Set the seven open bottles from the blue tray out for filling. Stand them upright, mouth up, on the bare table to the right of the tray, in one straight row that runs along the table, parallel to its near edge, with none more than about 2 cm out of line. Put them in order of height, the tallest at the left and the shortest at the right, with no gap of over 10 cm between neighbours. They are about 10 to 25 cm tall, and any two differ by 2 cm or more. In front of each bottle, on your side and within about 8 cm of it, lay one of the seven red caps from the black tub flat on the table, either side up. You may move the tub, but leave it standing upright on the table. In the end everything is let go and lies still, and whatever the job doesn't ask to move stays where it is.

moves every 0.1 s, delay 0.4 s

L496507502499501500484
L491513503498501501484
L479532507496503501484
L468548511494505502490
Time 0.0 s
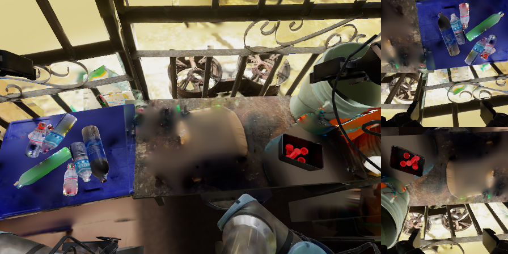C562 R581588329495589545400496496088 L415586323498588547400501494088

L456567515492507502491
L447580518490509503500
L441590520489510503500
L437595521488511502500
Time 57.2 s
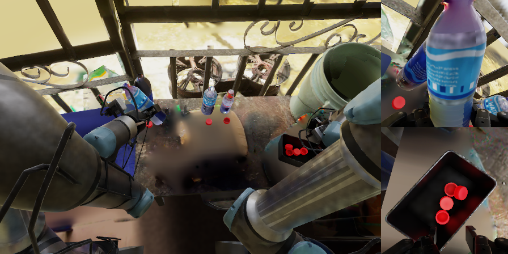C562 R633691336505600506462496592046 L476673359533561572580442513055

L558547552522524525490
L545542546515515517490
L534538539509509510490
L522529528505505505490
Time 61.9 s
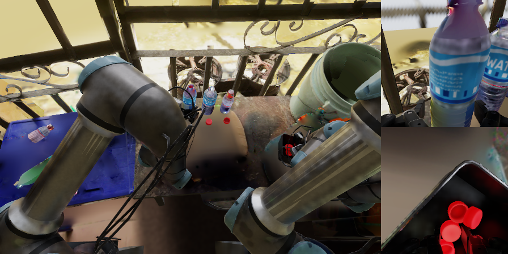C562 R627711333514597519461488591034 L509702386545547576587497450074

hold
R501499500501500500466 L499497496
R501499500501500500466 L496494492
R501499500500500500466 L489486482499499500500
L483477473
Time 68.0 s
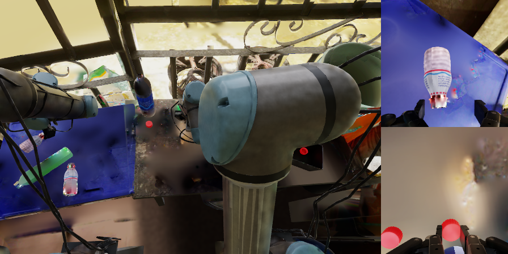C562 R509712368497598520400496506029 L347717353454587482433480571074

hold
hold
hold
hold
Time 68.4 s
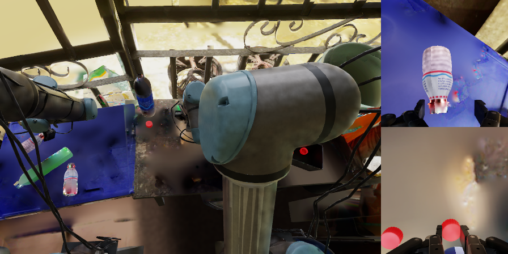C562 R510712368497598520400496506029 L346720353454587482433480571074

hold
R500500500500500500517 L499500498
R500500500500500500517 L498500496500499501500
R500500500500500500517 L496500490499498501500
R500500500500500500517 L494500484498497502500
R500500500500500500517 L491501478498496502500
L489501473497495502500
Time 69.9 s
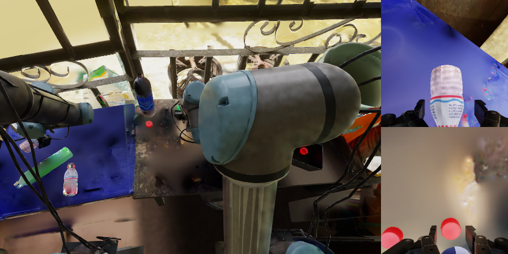C562 R510712368497598520400496506045 L341721344453585476429479568074

L500499498
hold
hold
hold
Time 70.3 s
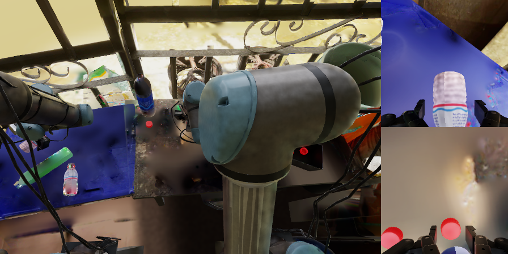C562 R510712368497598520400496506045 L340721342452584475429479567074

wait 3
R500495500 L500500501500500500460
R500491500 L500500501500500500460
R508482498 L500500501500500500460
R516474496500501500500
R537471491499503500500 L500500501500500500460
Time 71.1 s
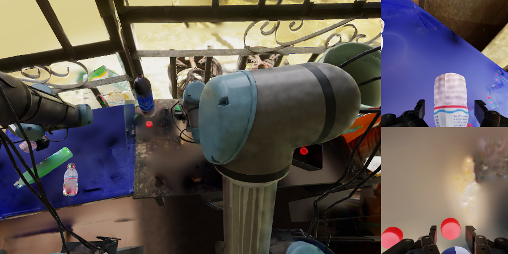C562 R510712368497598520400496506045 L340720341452584475429479567074

R555470486497504500500 L500500501500500500460
R576473482496505499500 L500500500500500500460
R591477478495506499500 L500500500500500500460
R601480475495506499500 L500500500500500500460
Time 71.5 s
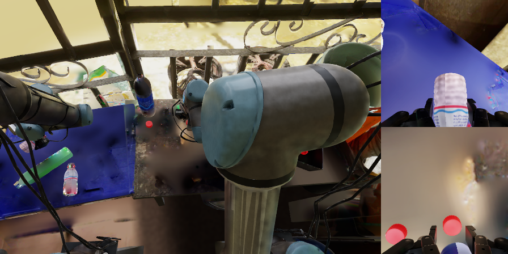C562 R511708368498598520400496507045 L340720341452584475429479567049

R607482473495507499500
R609483472494507500500
R610484472494507500500
R611484472494507500500
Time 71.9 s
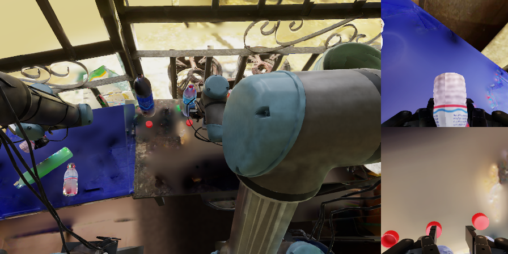C562 R528702364499598517401497511045 L340720341452584475429479567046

R611484472494507499500
R611484472495507499500
R611484472495507499500
R611484472495507499500
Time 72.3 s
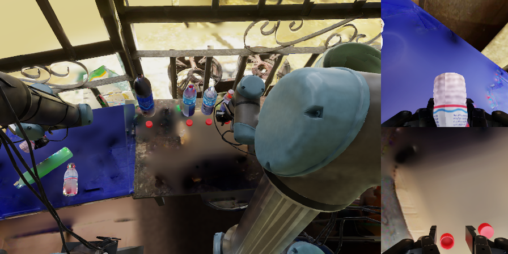C562 R554698357500599513401498516045 L340720341452584475429479567046

R612484471494507499500
R612484471494507499500
R613484472494507499500
R606488474495506498500
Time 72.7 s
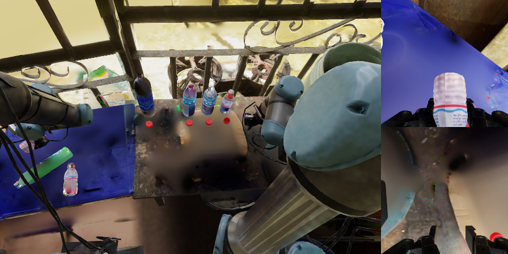C562 R580694350501600508402499522045 L340720341452584475429479567046

R599492476495506498500
R579499480496505498500
R561506484497504499500
R540509489498502500500
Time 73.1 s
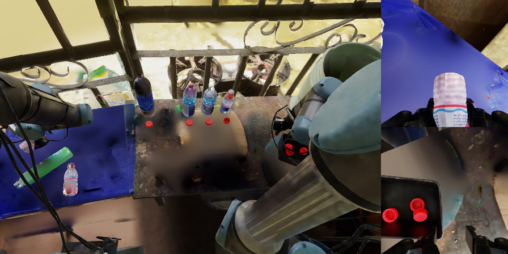C562 R607691343502600503404501528045 L340720341452584475429479567046

R524510494
R514507497
R507504499
R504502500
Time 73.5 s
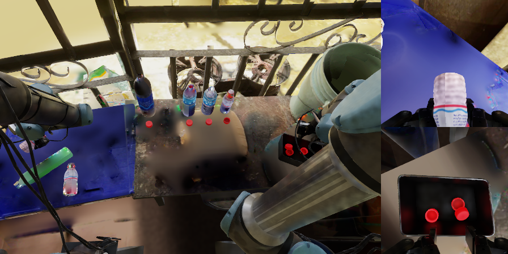C562 R627690338503600500405503532045 L340720341452584475429479567046

R502501500
hold
hold
hold
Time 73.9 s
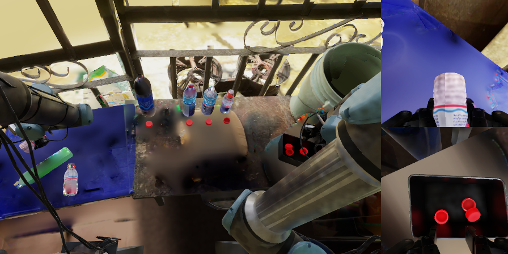C562 R631692336503600499405503532045 L340720341452584475429479567046

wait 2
R502505498499500497492 L500494500
R503511495499500495492 L500489500
R505526493498500493492 L504475500501500499490
R506539490497500492490 L508463500
R506545491498500493500 L526457501503501496490
R506548492498500495500 L543455503505501493490
R504539494 L567462505507502490490
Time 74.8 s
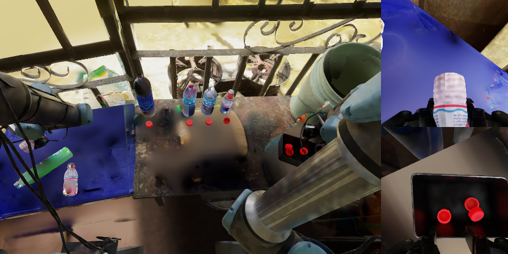C562 R632693336505600499405505532043 L340719341452584475429479567046

R502530496 L587469507509503487490
R500519497 L602476509511503485490
R499511498 L612480509512504483490
R499506499 L617482510513504483490
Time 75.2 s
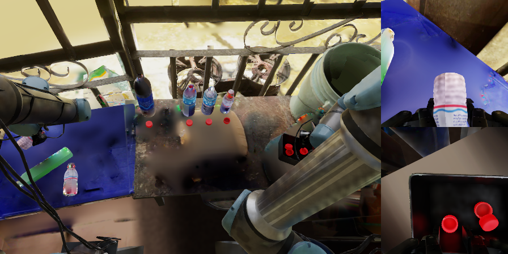C562 R634703334511599497406511532036 L345710342454586477428480567046

R499503499 L619484510513504482490
R499502499 L620484509513504482490
L621485509513503482490
L621486509513503482490
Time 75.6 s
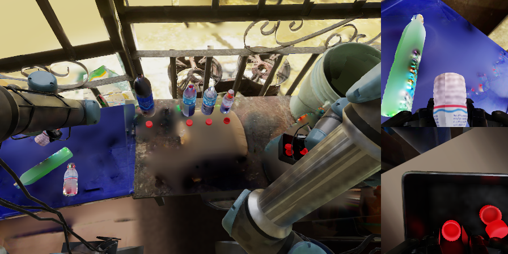C562 R635708334512599496406513532035 L368703343464592485428483567046

L621487509513503482490
L621489509514504482490
L621490509514504482490
L621491509514504482490
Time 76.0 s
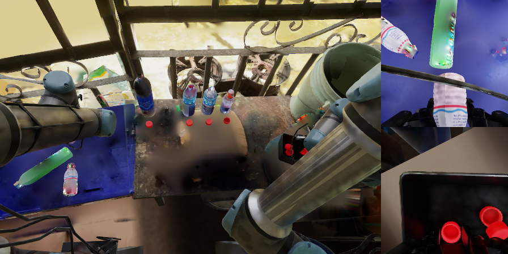C562 R635709333512599496406512532035 L397700345478598496428486568046

L621491509514504482490
L621492509514504482490
L621492509514504482490
L621492508513504482490
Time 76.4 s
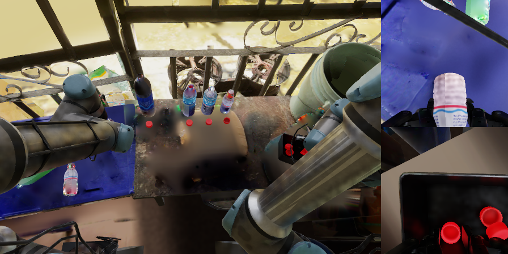C562 R635709333512599496406512532035 L426697347493599508428490568046

L621493508513504482490
L621493508513504482490
L621493508514504482490
L620493508514504482490
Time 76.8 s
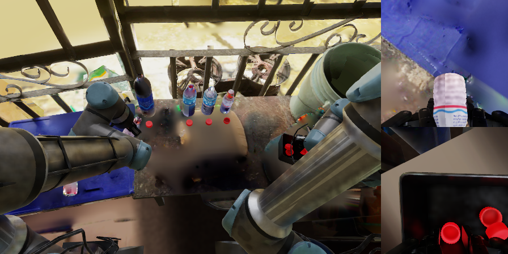C562 R634709333512599496406512532035 L455695350508598519429492570046

L621492510514504482490
L619493514514503483490
L619494519514503483490
L617495526513503484490
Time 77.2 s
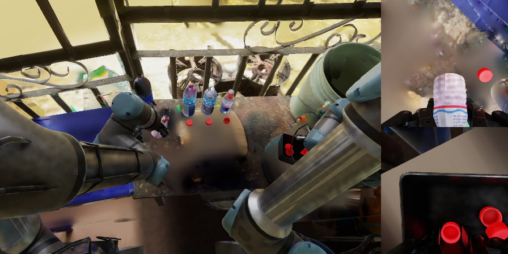C562 R635709333512599496406512532035 L484693351524593529430495571046

L616497532513503484490
L615498537513503484490
L614499541513503484490
L614500542513503484490
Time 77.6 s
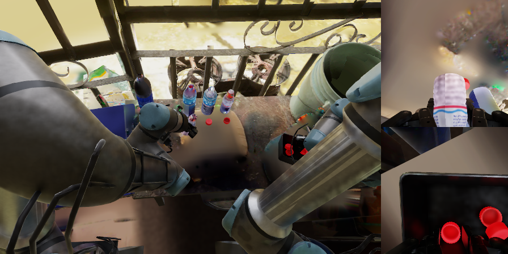C562 R635709333512599496406512532035 L513692354538584539432497573046

L613500543513503484490
L613500544513503484490
L613500544514503484490
L608502545513503485490
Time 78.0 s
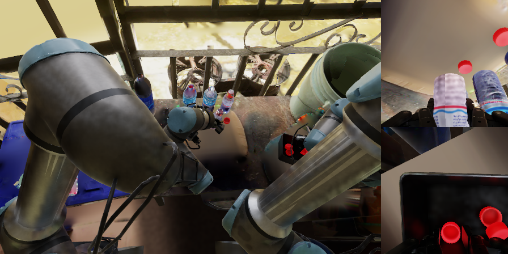C562 R635709333512599496406512532035 L541691362549574546433498574046

L603505546512503486490
L587512547510502489490
L572519549508502492490
L552524544505501495490
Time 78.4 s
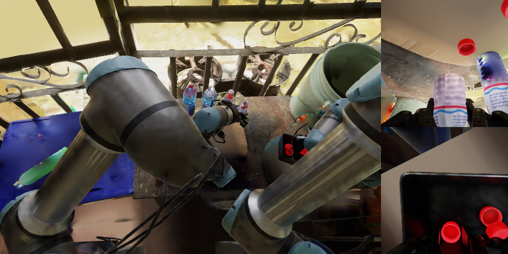C562 R635709333512599496406512532035 L568691373560561552435499576046

L536527539503501497490
L521524529
L511519520
L505513512
